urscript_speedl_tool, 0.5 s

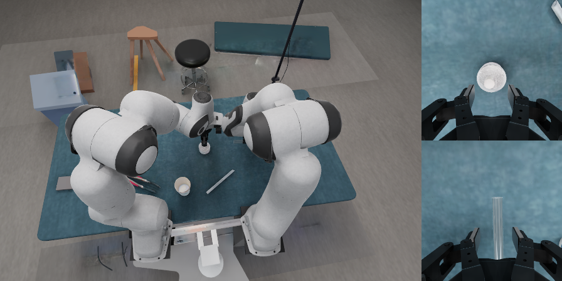R 179 1025 583, 0 100 0, -7 0 100, 46. L -29 980 544, 0 100 0, 1 0 -100, 48. Camera 1095, 0 88 48, 100 0 0

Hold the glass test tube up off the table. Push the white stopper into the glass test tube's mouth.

speedl(in_tool([0.002, 0.004, 0.018, 0.00, 0.00, 0.00]), a=5) # right
rq_move(116) # right
speedl(in_tool([-0.001, -0.004, 0.017, 0.00, 0.00, 0.00]), a=5) # left
rq_move(110) # left
